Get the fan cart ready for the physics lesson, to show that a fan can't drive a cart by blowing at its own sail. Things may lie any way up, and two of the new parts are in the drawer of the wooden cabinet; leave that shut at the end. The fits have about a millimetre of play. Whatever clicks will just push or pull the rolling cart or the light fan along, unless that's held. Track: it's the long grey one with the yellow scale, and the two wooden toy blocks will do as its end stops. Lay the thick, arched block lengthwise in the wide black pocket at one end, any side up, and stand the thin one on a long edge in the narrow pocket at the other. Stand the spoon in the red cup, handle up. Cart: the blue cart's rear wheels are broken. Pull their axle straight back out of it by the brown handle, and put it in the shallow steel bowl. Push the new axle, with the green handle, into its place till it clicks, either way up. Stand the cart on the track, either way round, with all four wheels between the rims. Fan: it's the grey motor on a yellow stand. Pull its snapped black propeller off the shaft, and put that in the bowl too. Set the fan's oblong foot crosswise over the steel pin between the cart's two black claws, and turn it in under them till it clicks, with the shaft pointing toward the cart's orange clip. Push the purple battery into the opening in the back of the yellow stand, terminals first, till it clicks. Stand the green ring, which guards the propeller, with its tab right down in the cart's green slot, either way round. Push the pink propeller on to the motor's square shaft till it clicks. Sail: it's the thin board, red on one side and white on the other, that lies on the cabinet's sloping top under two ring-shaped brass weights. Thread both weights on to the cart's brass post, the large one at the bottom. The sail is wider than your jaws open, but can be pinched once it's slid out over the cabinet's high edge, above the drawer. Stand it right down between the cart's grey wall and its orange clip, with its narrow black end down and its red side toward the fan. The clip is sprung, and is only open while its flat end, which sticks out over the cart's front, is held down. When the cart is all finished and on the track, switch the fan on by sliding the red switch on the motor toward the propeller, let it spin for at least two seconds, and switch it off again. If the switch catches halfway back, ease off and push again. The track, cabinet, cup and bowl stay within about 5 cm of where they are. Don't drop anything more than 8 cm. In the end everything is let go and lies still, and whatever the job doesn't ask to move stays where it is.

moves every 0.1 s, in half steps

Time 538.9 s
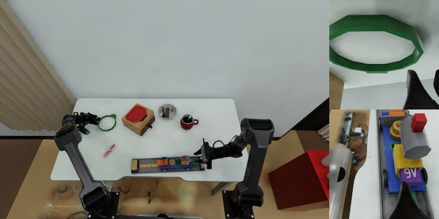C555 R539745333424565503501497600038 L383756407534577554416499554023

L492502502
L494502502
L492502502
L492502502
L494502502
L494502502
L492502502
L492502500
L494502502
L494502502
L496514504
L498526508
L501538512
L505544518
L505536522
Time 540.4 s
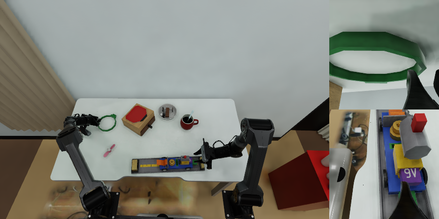C555 R539745333424565503501497600038 L383762408534577554415500553023

L507528524
L505518522
L503512518
L499508512
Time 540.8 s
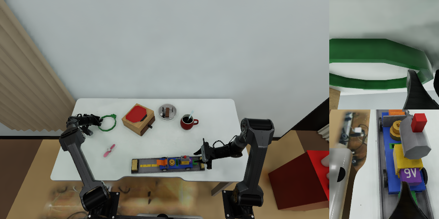C555 R539745333424565503501497600038 L384764410535576554416500554023

L496506508
L496506506
L496504506
L498506506500500502477
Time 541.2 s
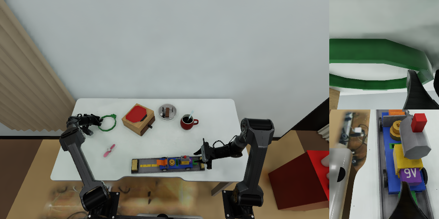C555 R539745333424565503501497600038 L384764410535576554415500553023

L498506508500500502477
L498504506500500502491
L500502504500500502495
L504500502500500500495
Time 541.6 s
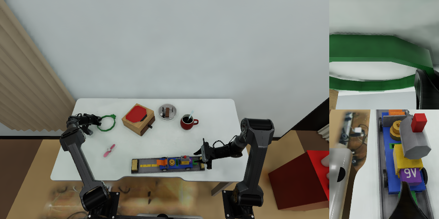C555 R539745333424565503501497600038 L384764411534577555415500553006

L506498502500500500495
L506484502
L506472502
L513450491496494498495
L521432479492490496495
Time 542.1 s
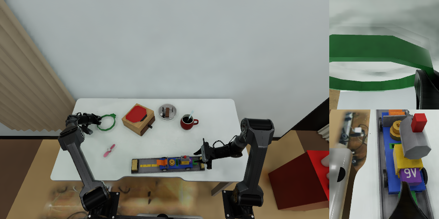C555 R539745333424565503501497600038 L385759409535577553415502552006

L539424452489502509495
L552422431487514521495
L561422416490530537495
L563424410493540547495
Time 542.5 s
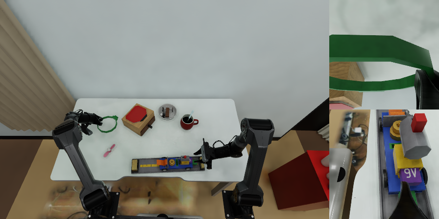C555 R539745333424565503501497600038 L393747399532583546417500556006

L563424410497552556495
L561424408502558562495
L561426410508568566495
L559428412512572567495
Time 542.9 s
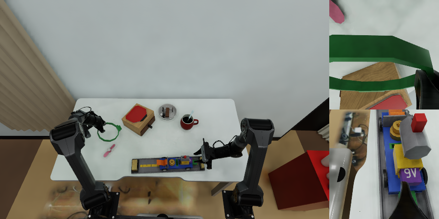C555 R539745333424565503501497600038 L407732380516592537448476582006

L559438420518578567495
L562446426520580567495
L564458436522584563495
L567464442522586559495
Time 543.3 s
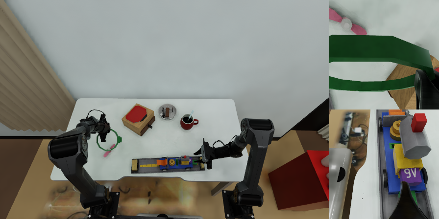C555 R539745333424565503501497600038 L418723367502591541500459591006

L569472448521590557495
L571478452523590553495
L575484455525592551495
L580490457525594547495
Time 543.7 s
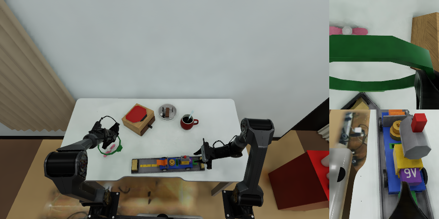C555 R539745333424565503501497600038 L431720357501587550554458572006

L586494461527594542495
L590496463526596540495
L594498462528596534495
L596498460530598532495
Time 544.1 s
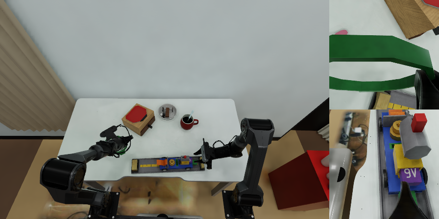C555 R539745333424565503501497600038 L446721348512582556590467528006

L600500458532600526495
L606500456532600524495
L611498453531600518495
L615498449533602516495
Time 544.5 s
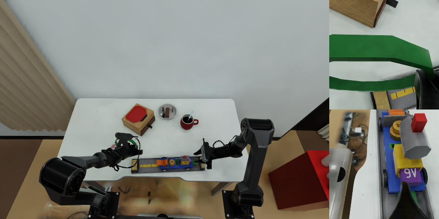C555 R539745333424565503501497600038 L462721340533577555594480472006

L621502443531602510495
L624506436531604508495
L630506432528602502495
L634506428526602498495
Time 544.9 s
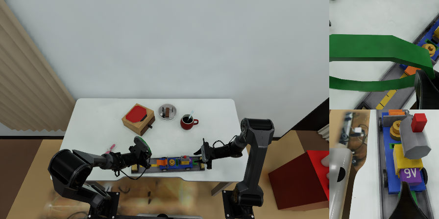C555 R539745333424565503501497600038 L481723329557572539564492423006

L638504428526598492495
L642502429523594487495
L625516440517580485495
L605530454511568487495
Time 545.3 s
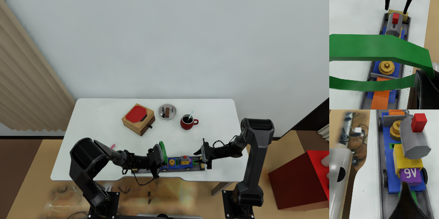C555 R539745333424565503501497600038 L501727318572568514520499402006

L566522472507544490495
L537508486506524492495
L520496493504510494495
L516494497502506494495
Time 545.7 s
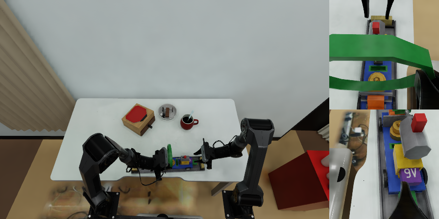C555 R539745333424565503501497600038 L506729316574567505507500400006

L514494499502504494495
L514494499502504494495
L514494499502504494495
L514494499502504494495
L514494499502504494495
L514494499502504494495
L514494499502504494495
L514494499502504494495
L512494499500504494495
